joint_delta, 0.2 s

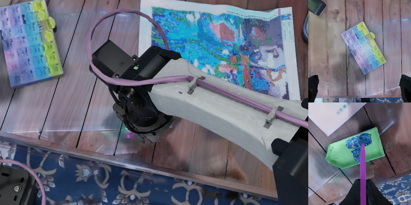R joints 62 116 83 -58 0 90, 175 18 68, -1 0 -100, -48 -88 1, 6. L joints 13 75 91 -80 6 10, 276 353 317, 45 -1 -89, 1 -100 2, 90. Camera -5 5 717, 34 0 -94, 21 -97 8

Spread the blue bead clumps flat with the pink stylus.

R498500496502503502494
